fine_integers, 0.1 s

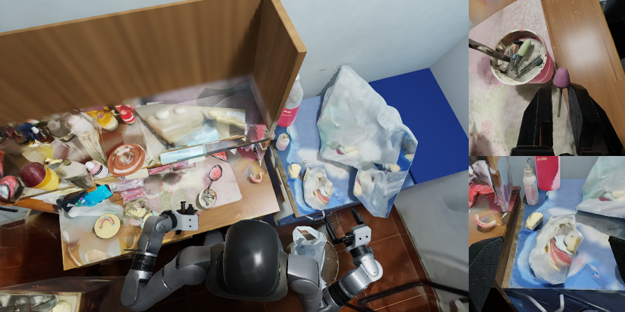R 167 -281 184, 90 35 -26, 36 -93 -2, 82. L 141 177 76, 34 -56 -75, -93 -12 -34, 11. Camera 45 49 1081, 30 1 -95, 9 -100 1
16680,-28065,18353,-22824,-4107,-17471,8220,14065,17694,7571,19824,-19668,10206,1130

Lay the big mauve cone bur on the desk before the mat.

16681,-28062,18359,-22823,-4112,-17472,8220,12829,18760,6369,21712,-16527,10769,0
